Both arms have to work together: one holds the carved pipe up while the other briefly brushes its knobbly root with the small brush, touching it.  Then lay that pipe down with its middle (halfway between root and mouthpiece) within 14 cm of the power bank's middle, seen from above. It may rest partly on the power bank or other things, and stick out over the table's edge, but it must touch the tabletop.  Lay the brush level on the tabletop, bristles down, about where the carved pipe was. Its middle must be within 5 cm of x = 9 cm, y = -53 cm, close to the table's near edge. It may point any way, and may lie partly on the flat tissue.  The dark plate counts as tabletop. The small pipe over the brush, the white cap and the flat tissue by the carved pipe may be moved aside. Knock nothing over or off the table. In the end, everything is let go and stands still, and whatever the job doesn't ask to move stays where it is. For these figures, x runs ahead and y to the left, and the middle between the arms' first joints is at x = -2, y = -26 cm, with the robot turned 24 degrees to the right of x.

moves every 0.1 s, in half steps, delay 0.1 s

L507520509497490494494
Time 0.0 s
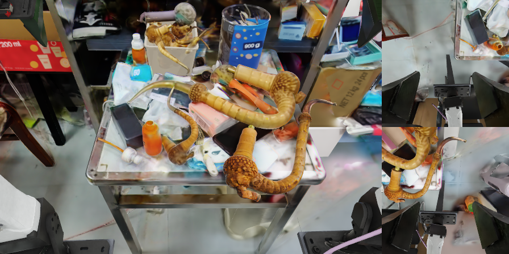C547 R586563366495590544600502507087 L423562358501588547600498502087

L515540515493480487494
L526572526488464477487
L535592535485450471490
L543604538485442469484
L547608540485434469490
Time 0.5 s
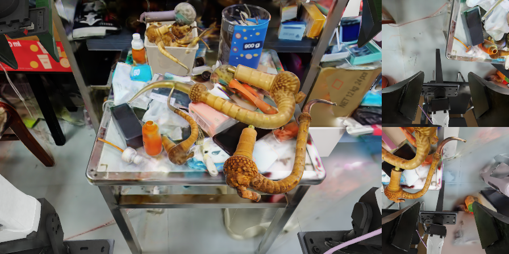C547 R586563366495590544600502507087 L427574360504592538598488518071

L547612534487432471484
L548612530486428473490
L544612520484426477484
L545612516484426479490
L542614506483426482484
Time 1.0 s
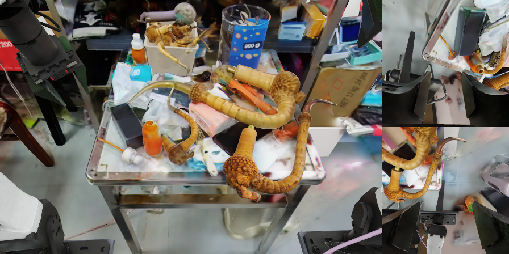C547 R586563366495590544600502507087 L437598361508596525580478557047

L540616498481426484490
L535602493485432489487
L529586492487438491493
L518560496492452495493
L512540499494464497500
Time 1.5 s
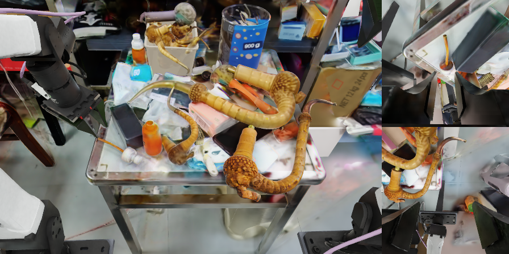C547 R586563366495590544600502507087 L444620357509598515550482585028

L506522503496476500500
L502514502498486502500
L500510498496492504500
L499510492494496503500
L499510490494498503500
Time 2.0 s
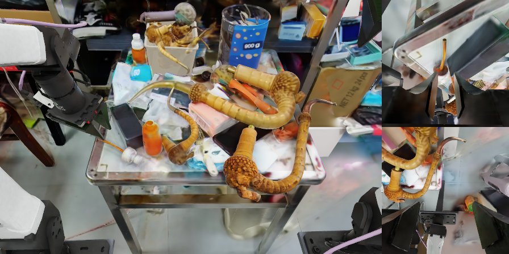C547 R586563366495590544600502507087 L446622358509598517539481590026

L499508490494498503500
L499508490494498503500
L499506490
L499504490
L499502494
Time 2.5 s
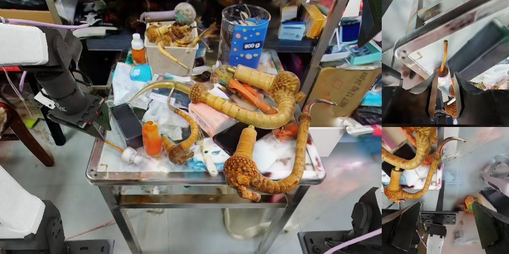C547 R586563366495590544600502507087 L445623358507598516538483591026

L501500494
L500500496
L500500496
L500500496
L500500496
L500500496
L500500496
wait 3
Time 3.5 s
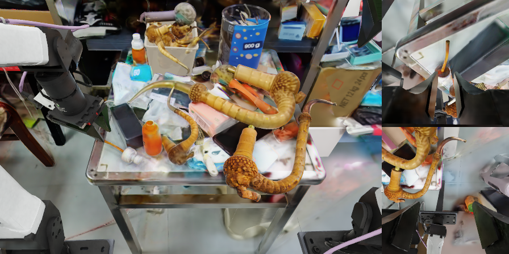C547 R586563366495590544600502507087 L445623358507599515538484591026

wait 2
L502516504
L501532508
L503548512
L504556522506500499500
L503544532512500499500
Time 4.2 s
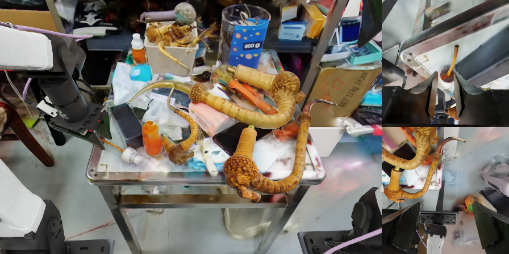C547 R586563366495590544600502507087 L445629355507599509538489592026

L503534536514498499500
L503516536516498499500
L503508530514498499500
L504502526512500499474
L502502522510500499474
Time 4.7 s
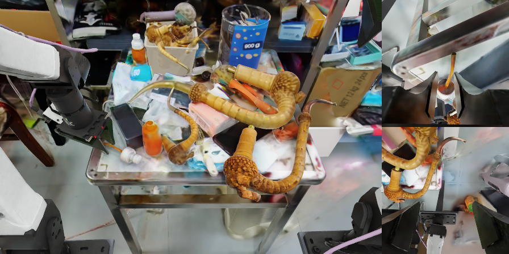C547 R586563366495590544600502507087 L446635357507599511538488592019

L502502520508500499488
L502502518508500499500
L502502518508500499500
L501502514506500499500
L497498506504510500500
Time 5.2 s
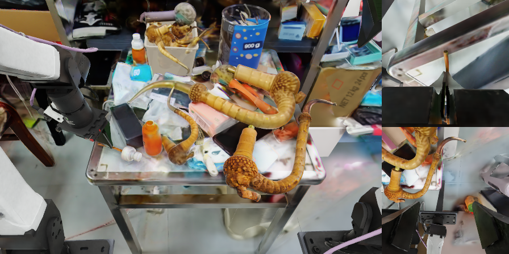C547 R586563366495590544600502507087 L446635359507599513538485591000

L492494499502520500500
L484490503502524500500
L475486508500526498500
L462484527500520498500
L450482544500514498500
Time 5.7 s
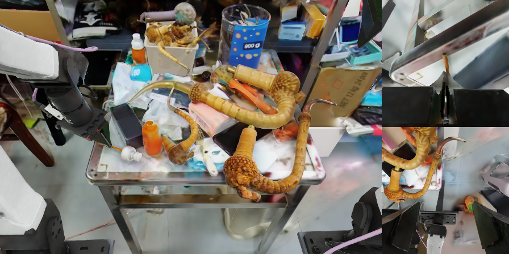C547 R586563366495590544600502507087 L444635360508599514546484587000

L452486548500510498500
L458490543498508498500
L474494524498508498500
L483494513496506496500
L492488503498506496500
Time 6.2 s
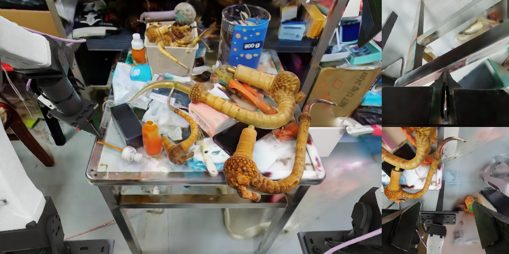C547 R586563366495590544600502507087 L436637368507599515549484586000

L493486505500504496500
L498482504500504496524
L498482504500502496524
L498482504500502496518
L496484504
